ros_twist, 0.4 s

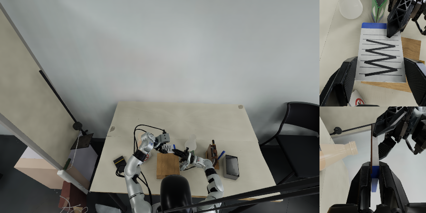R 343 -23 177, 34 91 23, 8 -27 96, 9. L 354 26 197, 3 -60 -80, -99 -13 6, 58. Camera -116 59 1077, 68 0 -73, -1 -100 -1

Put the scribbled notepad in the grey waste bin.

right_twist: {linear: {x: -0.001, y: 0.001, z: 0.001}, angular: {x: 0.00, y: 0.00, z: 0.00}}
right_gripper: {position: 0.000}
left_twist: {linear: {x: -0.001, y: 0.002, z: 0.001}, angular: {x: 0.00, y: 0.00, z: 0.00}}
left_gripper: {position: 0.049}
